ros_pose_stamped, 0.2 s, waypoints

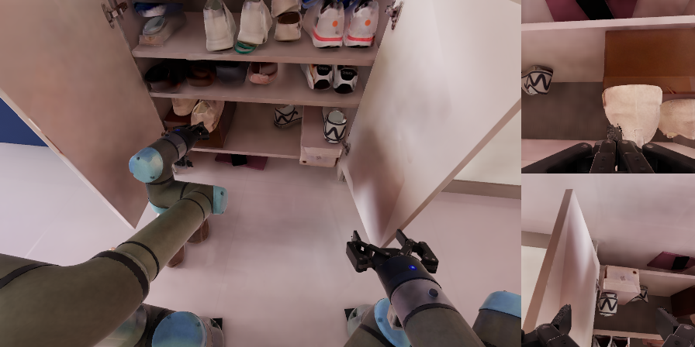R 149 -198 246, 85 -12 -51, 10 99 -6, 88. L 603 242 212, 90 -27 -34, 28 96 0, 1. Camera -66 53 746, 63 -1 -78, -6 -100 -3
right_pose: {position: {x: 0.1488, y: -0.1979, z: 0.2456}, orientation: {x: 0.027, y: 0.868, z: -0.052, w: 0.492}}
right_gripper: {position: 0.0876}
left_pose: {position: {x: 0.6030, y: 0.2418, z: 0.2121}, orientation: {x: 0.115, y: 0.810, z: -0.083, w: 0.569}}
left_gripper: {position: 0.0005}

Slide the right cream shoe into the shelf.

left_pose: {position: {x: 0.6077, y: 0.2771, z: 0.1770}, orientation: {x: 0.113, y: 0.818, z: -0.079, w: 0.558}}
left_gripper: {position: 0.0004}
